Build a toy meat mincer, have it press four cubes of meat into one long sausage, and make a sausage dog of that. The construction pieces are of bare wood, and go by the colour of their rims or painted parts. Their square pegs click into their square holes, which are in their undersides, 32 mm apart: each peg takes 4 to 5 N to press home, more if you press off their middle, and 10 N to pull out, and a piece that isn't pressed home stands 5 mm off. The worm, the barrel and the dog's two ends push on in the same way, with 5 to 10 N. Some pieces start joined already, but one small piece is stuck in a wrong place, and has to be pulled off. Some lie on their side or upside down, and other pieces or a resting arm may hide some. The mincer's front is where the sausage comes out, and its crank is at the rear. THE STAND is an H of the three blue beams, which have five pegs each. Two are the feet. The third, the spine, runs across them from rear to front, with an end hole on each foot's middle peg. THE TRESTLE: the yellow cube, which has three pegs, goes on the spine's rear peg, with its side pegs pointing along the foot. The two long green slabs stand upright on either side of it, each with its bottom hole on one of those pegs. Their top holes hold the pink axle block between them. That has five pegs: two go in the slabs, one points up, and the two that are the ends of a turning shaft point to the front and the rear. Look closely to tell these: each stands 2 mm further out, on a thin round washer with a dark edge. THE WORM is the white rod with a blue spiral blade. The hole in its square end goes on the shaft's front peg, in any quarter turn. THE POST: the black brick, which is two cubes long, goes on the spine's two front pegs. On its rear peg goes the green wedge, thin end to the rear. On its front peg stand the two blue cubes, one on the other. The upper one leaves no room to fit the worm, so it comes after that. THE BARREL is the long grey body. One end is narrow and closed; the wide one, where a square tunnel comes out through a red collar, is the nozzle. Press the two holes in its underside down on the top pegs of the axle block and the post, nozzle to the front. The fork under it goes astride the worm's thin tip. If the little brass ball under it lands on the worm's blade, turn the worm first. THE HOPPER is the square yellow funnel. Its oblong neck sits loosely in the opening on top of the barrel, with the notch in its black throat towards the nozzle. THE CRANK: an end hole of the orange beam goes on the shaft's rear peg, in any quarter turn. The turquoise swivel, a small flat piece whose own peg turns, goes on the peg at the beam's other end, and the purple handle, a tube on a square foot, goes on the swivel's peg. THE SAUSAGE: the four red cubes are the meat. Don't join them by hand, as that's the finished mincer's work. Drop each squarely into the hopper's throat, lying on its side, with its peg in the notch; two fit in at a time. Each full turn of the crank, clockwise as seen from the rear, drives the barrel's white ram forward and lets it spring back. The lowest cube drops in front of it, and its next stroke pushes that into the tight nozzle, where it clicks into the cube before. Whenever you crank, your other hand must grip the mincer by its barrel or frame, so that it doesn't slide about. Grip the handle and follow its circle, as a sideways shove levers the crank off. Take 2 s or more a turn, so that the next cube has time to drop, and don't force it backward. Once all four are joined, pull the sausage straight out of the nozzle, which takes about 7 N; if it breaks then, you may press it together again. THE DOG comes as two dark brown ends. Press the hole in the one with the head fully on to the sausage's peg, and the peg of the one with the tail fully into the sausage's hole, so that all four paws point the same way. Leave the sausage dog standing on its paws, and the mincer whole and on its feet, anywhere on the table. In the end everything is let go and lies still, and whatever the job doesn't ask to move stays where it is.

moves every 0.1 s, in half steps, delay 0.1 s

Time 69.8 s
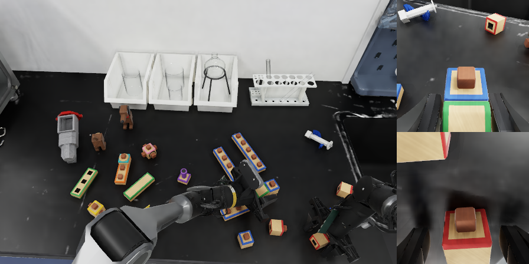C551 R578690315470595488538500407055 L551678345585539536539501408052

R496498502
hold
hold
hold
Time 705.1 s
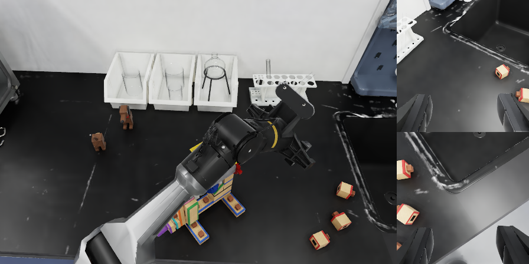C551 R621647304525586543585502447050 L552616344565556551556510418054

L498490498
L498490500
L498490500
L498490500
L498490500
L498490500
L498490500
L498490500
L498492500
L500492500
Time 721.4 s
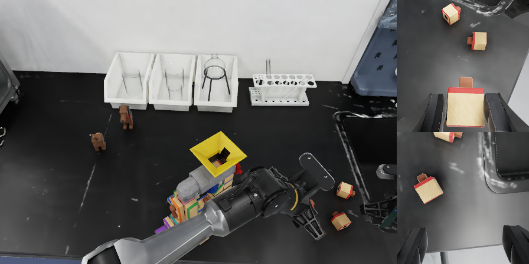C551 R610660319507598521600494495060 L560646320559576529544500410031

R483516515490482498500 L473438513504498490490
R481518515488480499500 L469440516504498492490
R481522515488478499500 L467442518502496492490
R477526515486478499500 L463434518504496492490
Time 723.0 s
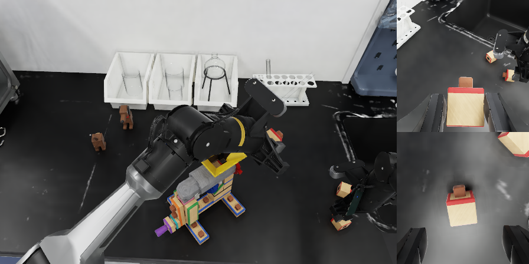C551 R598676328502600500594498533060 L535607336566559547555504417031

R490514496494492498500 L439488529496492502490
R494508496496494498500 L435512529492492504490
R498504494 L445526527488494507490
R498500494 L455554522482496511490
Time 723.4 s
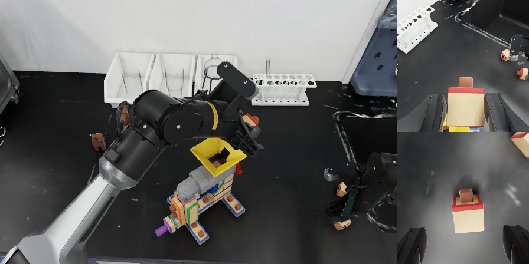C551 R597678328502600498593499536060 L522603341562560551560505420031

R498498494 L463578520479496515490
R498498492 L469588516477498515490
R498498492 L478586511477498515490
R498498492 L488578507479500513490
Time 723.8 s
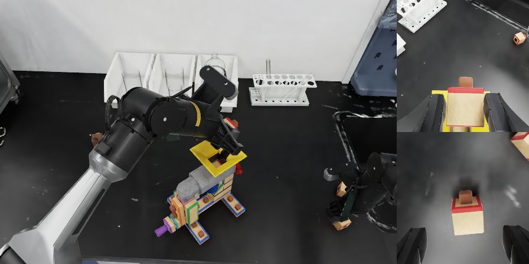C551 R597679328502600498593499536060 L515612344555569547563503422031

R498498492 L496570502480502511490
R498498492 L498570504480502511490
R498498492 L504562504482502509490
R498498492 L506560502482502509490
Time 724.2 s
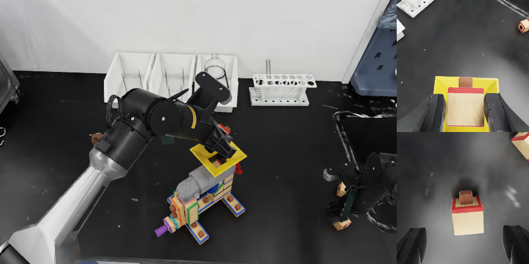C551 R597679328502600498593499537060 L513617345552573544563502423031

R498498494 L508560500484502509490
R500496498 L508558500484502511490
R500496498 L508558500484502511490
L508558500484502511490
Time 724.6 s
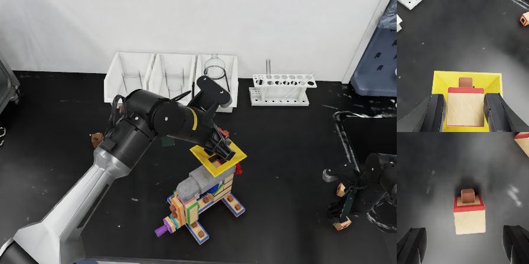C551 R597679327502600497593499537060 L512621345550576542563501423031

L510552500486502509490
L510546502488502507490
L510540500488502507490
L510538500490502504490
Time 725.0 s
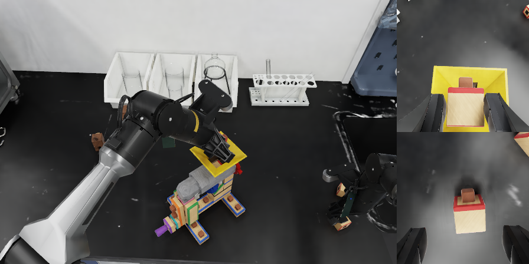C551 R597679327503600498593499537060 L512623345548578540563501423031

L510534498490502504490
L510532498490502504490
L510532498490502504490
L510532498490502502490
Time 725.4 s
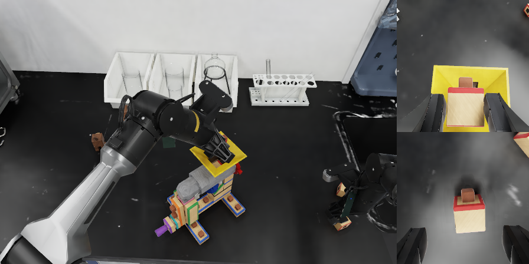C551 R597678327503600498593498537060 L512624346547578540563501422031

L510532498490502502490
L510532498492502502490
L510532496492502502490
L510532496490502502490
L510530498492502502490
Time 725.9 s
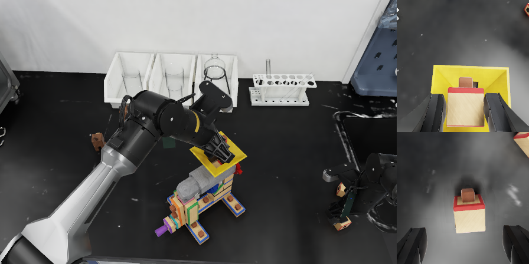C551 R597678327503600498593498537060 L512624346547579540563501422031

L510528498492502502490
L510528498492502502490
L510528498492502502490
L510528498492502502490
L510528498492502502490
L508526498492502502490
L508522496494502502490
L506514494
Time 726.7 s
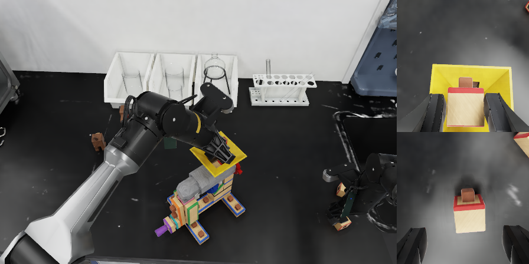C551 R597678327503600498593499537060 L513626346547580539563501422031

L506510494
L504508494
L504508496
L504508496
L504506496
L504506496
L504506496
L504506496
L504506496
L504506496
L504506496
L504506496
L504508494
L504510492
L504516490
L506518492502502498490
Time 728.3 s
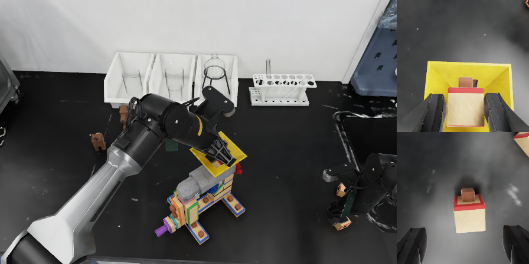C551 R597678327503600498593499537060 L513629345546581537563500422030

L504508494
L504500494
L504498494
L504502494504504498490
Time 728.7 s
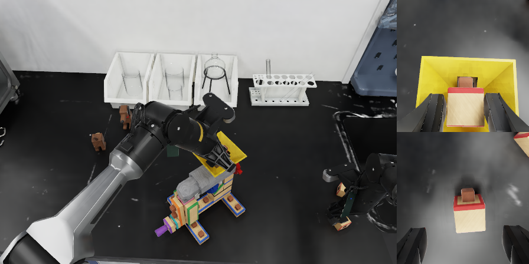C551 R597678327503600498593499537060 L513633345546581537563500422030

L502502494
L502502494
L502500494
L502496496
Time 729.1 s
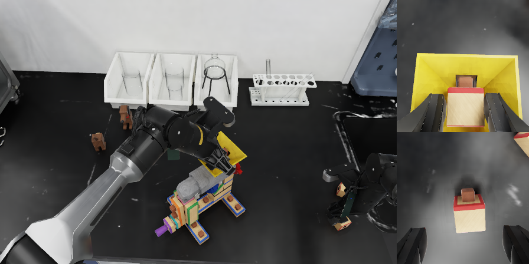C551 R597678327503600498593499537060 L513635345546581537562501421030

L504492496
L502492494
L502492494
L502492494
L502492494
L502492494
L502492494
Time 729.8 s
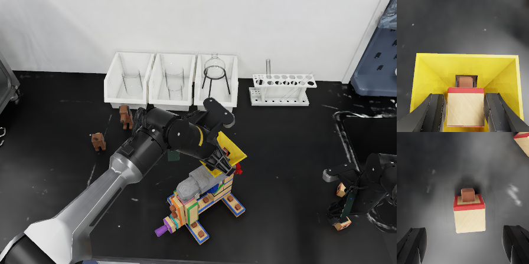C551 R597678327503600498593499537060 L513635345546581537562501421030

L502492496
L502494496
L502496498
hold
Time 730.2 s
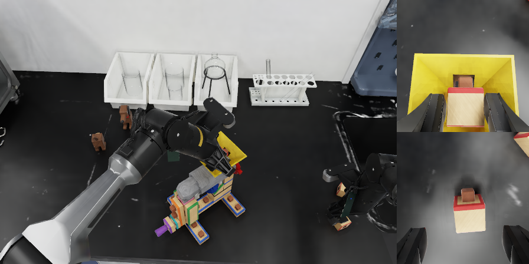C551 R597678327503600498593499537060 L514634344547580537561501421030

hold
L500498500500500500514
L500498500500500500511
L500498500500500500508
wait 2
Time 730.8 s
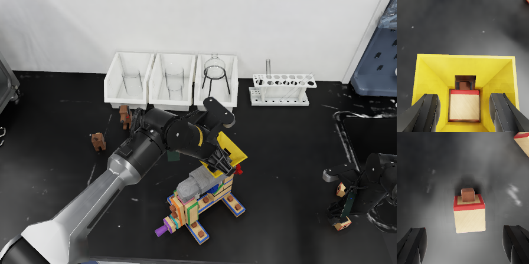C551 R597678327503600498593499537060 L514634344547580538561501421040

hold
hold
hold
hold
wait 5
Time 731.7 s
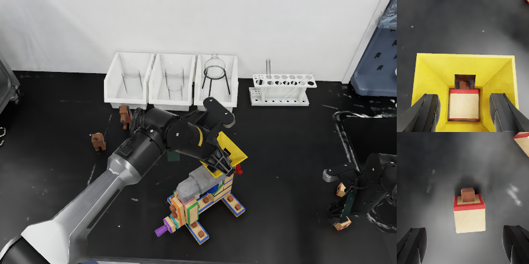C551 R597678327503600498593499537060 L514634344547580537561501421040

R502504502
R504506504500498502500
R508516506500496502500
R510524510502494502500
R508534510
R504536510
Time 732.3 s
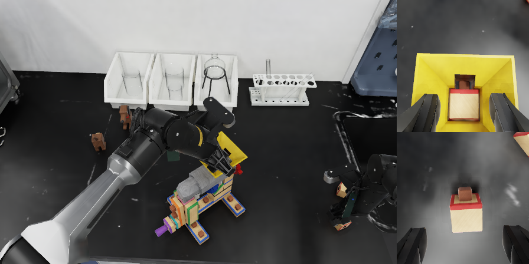C551 R598680327502600497592499540060 L514634344547580537561501421040

R502534510
R502524508500498502500
R500522508
R500522506
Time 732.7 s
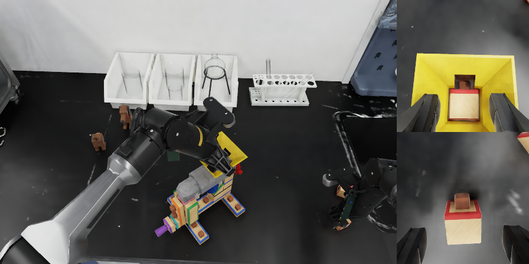C551 R599684328502600497591499541060 L514634344547580537561501421040

R498526506
R498524506
R498520506
R498518506
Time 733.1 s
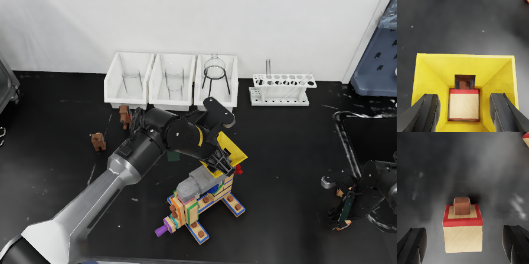C551 R599686328502600497591499541060 L514634344547580537561501421040

R498514506
R498512504
R498508504
R498508504
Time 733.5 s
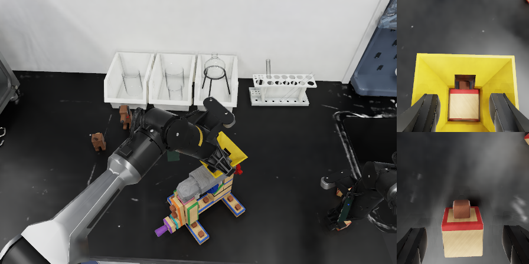C551 R599687328502600497591499541060 L514634344547580537561501421040

R498508504
R498508504
R498508504
R498508504
R498508506
R500506504
R500504502
hold
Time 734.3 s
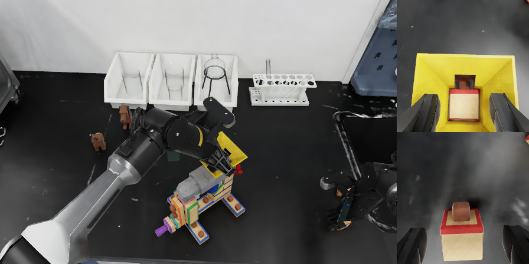C551 R599688328502600497591499541060 L514634344547580537561501421040

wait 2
R498502502502502500460
R500502502502502500460
R500500500500500500460
R500500500500500500470
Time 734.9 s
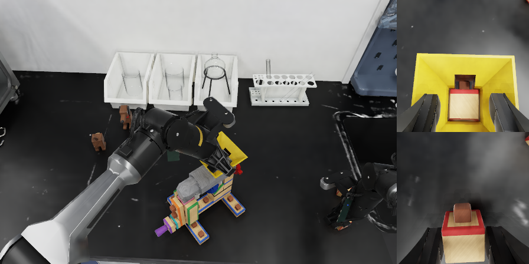C551 R599688328502600498591499541031 L514634344547580537561501421040

R500500500500500500471
R500498500500500500471
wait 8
R500494502 L500496500
R500490502 L502492498
R496474504502504500490 L500476498498502500500
R490458506504508500490 L500462496
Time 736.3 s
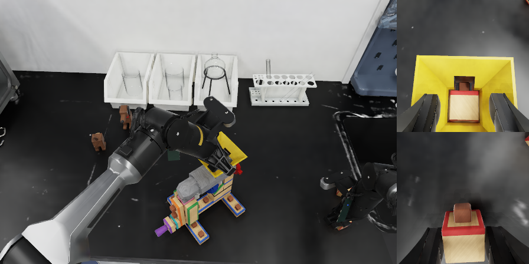C551 R599688328502600498591499541031 L514633344547580537561501421040

R476448509508520500490 L494442500502502496500
R461444514510528500490 L488428507508500492500
R449450514510536502490 L466426510514502489500
R441458513512542503490 L447430513516504491500
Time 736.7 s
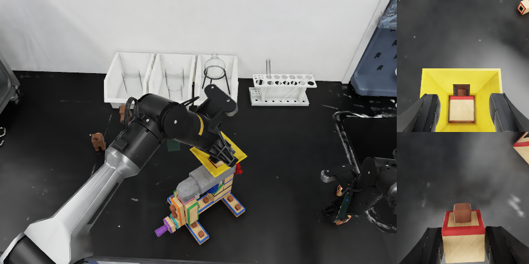C551 R594681330503600502595497530031 L514623345550577539561500420040

R456470508508532504490 L452448508514506493500
R456476504508534504490 L442468495510506498500
R450480500506536504490 L429488483508508500500
R458484500506530504490 L441498485504506500500
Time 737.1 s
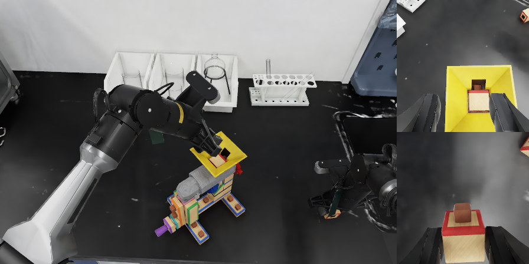C551 R587677331502600505599498510031 L505618345553575541559503419040

R458488496504530504490 L445512481502504500500
R458492492502532504490 L445526475498504500500
R459492490502530504490 L449530472496504500500
R457492488502532506490 L448536468496504502500
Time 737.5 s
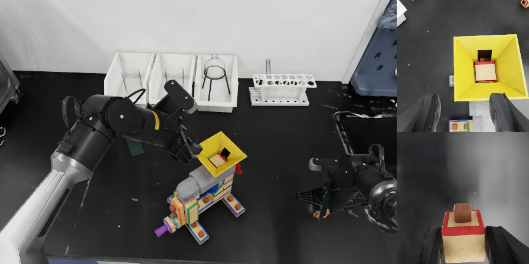C551 R580676330501600506600499493031 L495622342553576538557503418040

R455494486502532506490 L448544464494502500500
R457494486500532506490 L452544464494502500500
R459496484500532504490 L454550462492502500500
R459496482500534504490 L456554460492502500500
